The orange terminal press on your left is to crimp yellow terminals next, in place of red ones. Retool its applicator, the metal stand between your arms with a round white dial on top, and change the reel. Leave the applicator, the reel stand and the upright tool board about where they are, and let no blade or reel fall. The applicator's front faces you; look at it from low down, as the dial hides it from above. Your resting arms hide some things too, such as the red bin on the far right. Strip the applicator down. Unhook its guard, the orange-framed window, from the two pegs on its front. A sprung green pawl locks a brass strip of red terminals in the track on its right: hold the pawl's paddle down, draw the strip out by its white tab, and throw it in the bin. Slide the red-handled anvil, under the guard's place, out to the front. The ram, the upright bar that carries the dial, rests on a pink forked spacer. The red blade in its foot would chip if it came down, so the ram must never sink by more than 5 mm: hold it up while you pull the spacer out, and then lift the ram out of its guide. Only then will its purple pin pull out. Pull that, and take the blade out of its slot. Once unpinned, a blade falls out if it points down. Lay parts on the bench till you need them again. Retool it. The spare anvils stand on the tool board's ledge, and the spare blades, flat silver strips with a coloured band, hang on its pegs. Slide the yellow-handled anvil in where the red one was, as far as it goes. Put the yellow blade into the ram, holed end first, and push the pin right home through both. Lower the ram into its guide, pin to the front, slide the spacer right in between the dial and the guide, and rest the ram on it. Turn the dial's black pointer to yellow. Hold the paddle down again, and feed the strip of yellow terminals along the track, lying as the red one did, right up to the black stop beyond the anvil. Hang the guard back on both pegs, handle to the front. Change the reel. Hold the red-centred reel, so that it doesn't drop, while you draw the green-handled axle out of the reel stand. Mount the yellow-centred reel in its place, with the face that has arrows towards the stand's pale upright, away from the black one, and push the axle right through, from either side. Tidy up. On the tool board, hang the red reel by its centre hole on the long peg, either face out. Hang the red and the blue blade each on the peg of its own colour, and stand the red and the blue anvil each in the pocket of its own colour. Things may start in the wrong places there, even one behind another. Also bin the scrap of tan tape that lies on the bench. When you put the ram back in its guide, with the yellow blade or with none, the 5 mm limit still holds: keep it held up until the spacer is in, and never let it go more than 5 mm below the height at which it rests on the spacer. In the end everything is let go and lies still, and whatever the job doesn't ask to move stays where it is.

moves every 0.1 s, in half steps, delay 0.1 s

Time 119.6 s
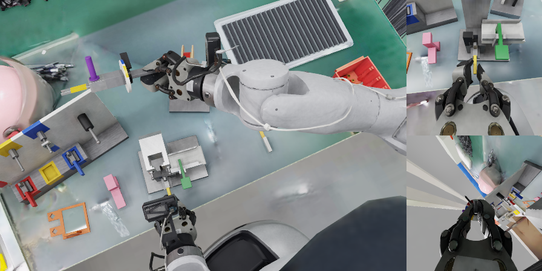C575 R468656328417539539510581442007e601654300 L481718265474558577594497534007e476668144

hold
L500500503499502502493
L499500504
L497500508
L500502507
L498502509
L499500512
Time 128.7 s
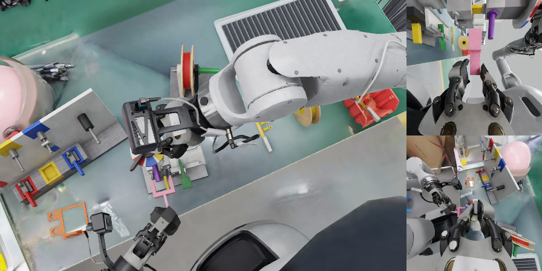C575 R474651284421556475467497594007e599626316 L491679257559506580501400507023e491669143

R502514501 L501496506
hold
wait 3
R502506501
R503510502500498500494
R503510502
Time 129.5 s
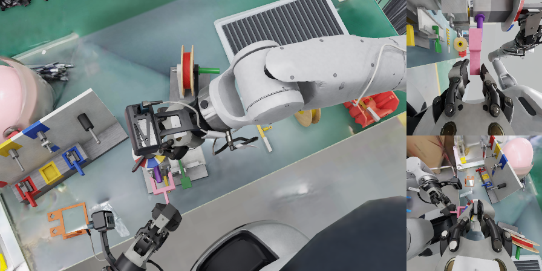C575 R474654284422556474467497594007e599627315 L492678258558503581498400505023e492670145

R502506504
R500506500
R500508500
R501510498
R500510500
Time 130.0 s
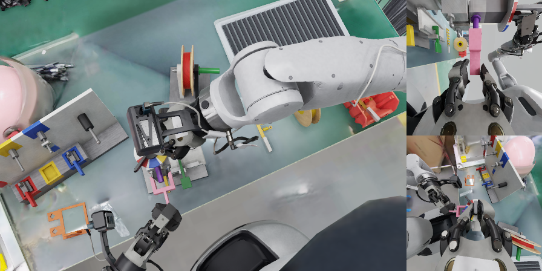C575 R474656285422557474466497594007e600627315 L492678258558503581498400505023e492670145

R500512500
R500514500
R500512500
R500512500
R500514500
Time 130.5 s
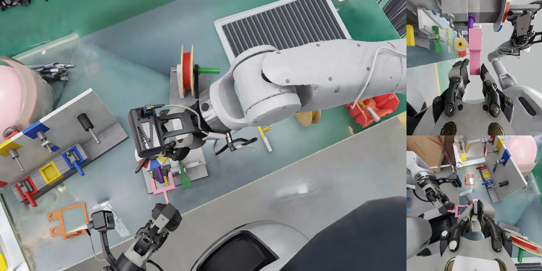C575 R474659285422557474466497594007e600628315 L492678258558503581498400505023e492670145

R501516498
R500516500
R500514500
R500514500
R500516500
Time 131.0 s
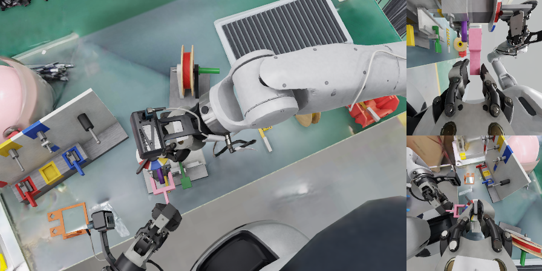C575 R474662285422557474466497594007e600629314 L492678258558503581498400505023e492670145

R500516500
R501516498
R501512498
R500508500
hold
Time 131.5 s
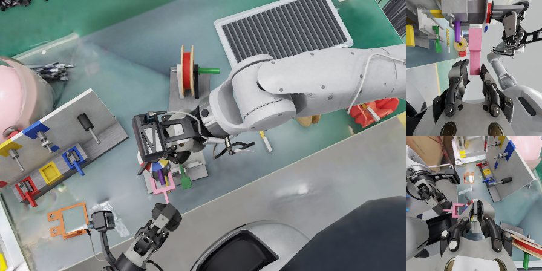C575 R474665285422557474466497594007e601630314 L492678258558503581498400505023e492670145

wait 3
L498498503
L495498506
L494498511
L495502514
L497502515
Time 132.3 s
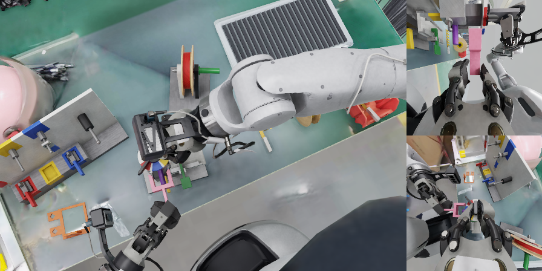C575 R474666285422557474466497594007e601630314 L491677260558502581498400504023e491670146

L497504515e484502505
L495504514e482502504
L497506508
L496504509
L494504511
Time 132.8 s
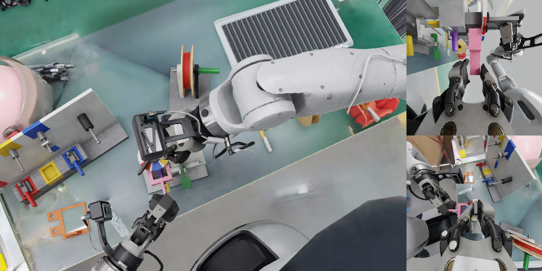C575 R474666285422557474466497594007e601630314 L490677263558502581498400504023e489671148

L495504514
L495504514
L497504515
L496504509
L497504510
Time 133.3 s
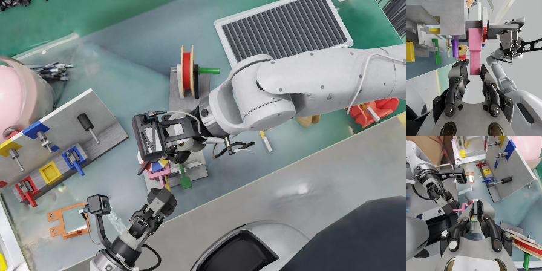C575 R474666285422557474466497594007e601630314 L489677266558502581498400504023e487672151

L496504512
L497502515
L495502514
L495504514
L498504509
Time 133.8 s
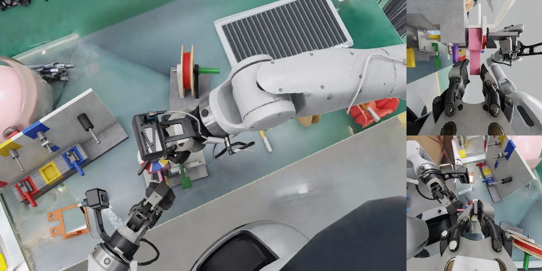C575 R474666285422557474466497594007e601630314 L488677269558502581498400504023e486673153

L498504509
L496504512
L496504512
L497502508
L500504503
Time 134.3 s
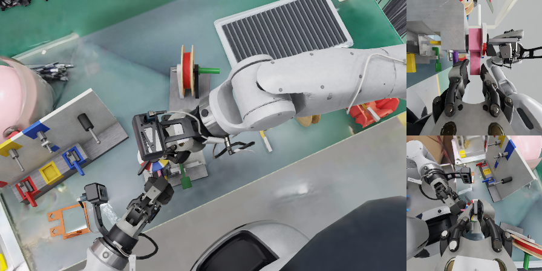C575 R474666285422557474466497594007e601630314 L487677272558502581498400504023e485673156

L500500500
hold
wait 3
R501502498 L500504500
R501506498 L500506500
R501508498 L500510500
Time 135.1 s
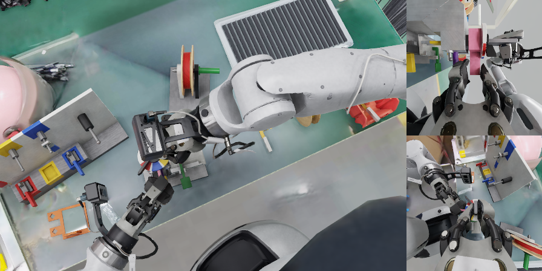C575 R474666285422557474466497594007e601630314 L487677272558502581498400505023e485673156

R501510498 L501510498
R500508500 L501508498
R500504500 L500504500
R500502500
hold
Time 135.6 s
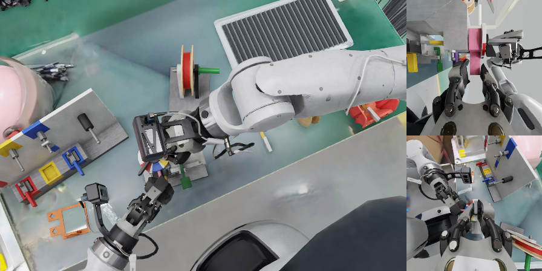C575 R474667285422557474467497594007e601631314 L487678272558503581498400505023e485673156

hold
R500502500500500500521 L500502500500500500519
R500502500500500500521 L500502500500500500519
R500500500501500498518 L500502500500500500517
R503500500
R518488506 L493502480
R533476512 L484500461
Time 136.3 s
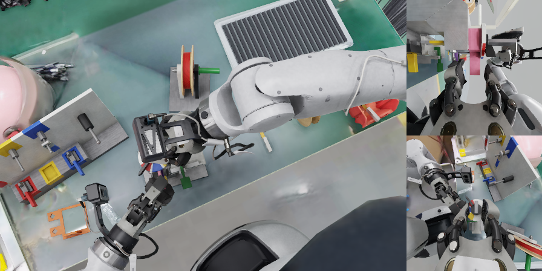C575 R475667284422557473466498594028e601630313 L487678271558502581498400504041e485673155

R542468524500506500500 L472504450500502507460
R545468526501510498500 L470502450501506513460
R542494534503520492500 L465500467500512527471
R535516541504530488500 L463500480499516542491e416482486
R536556546503534480500 L452492487502522558500e388472494
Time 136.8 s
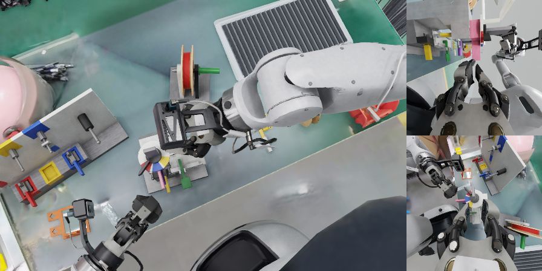C575 R484663290422559482476498597028e610626312 L481679261563510577511401504000e478670150

R538590550505536474500 L449494485500528567500
R547614547504532471500 L448490494505534568500
R553620536504526471500e503532490 L450486503507536568500e384450529
R570618527506530472500e516532482 L457484518511538566500e387442539
R581610515504536478500 L463486523511540566500
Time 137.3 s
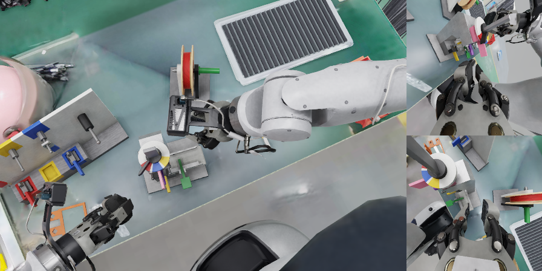C575 R495686302435575507505495600028e613629310 L466680259566544561562423489000e452662155

R587592500500538483500 L470484530511542563500
R588578498499542487500 L473480537513544559500e431448571
R578558493499538492500 L482478544513546559500e435442574
R572548491498536493500 L488482543509544562500
R560536492498532496500 L507482545507542555500
